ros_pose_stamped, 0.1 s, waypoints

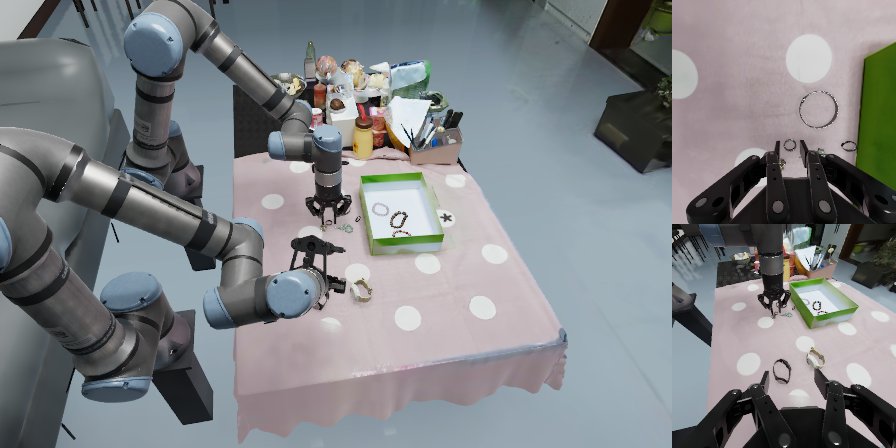R 401 -291 165, 22 63 -74, 94 -34 0, 71. L 474 36 17, 0 0 -100, 100 -9 0, 34. Camera 337 -904 996, 12 68 -72, 99 -17 0
right_pose: {position: {x: 0.4014, y: -0.2911, z: 0.1646}, orientation: {x: -0.763, y: -0.538, z: -0.293, w: 0.206}}
right_gripper: {position: 0.0705}
left_pose: {position: {x: 0.4738, y: 0.0356, z: 0.0165}, orientation: {x: -0.738, y: -0.675, z: 0.000, w: 0.001}}
left_gripper: {position: 0.0341}

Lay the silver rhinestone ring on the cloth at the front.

right_pose: {position: {x: 0.4013, y: -0.2912, z: 0.1646}, orientation: {x: -0.764, y: -0.536, z: -0.295, w: 0.207}}
right_gripper: {position: 0.0700}
left_pose: {position: {x: 0.4738, y: 0.0356, z: 0.0143}, orientation: {x: -0.738, y: -0.675, z: 0.000, w: 0.001}}
left_gripper: {position: 0.0076}
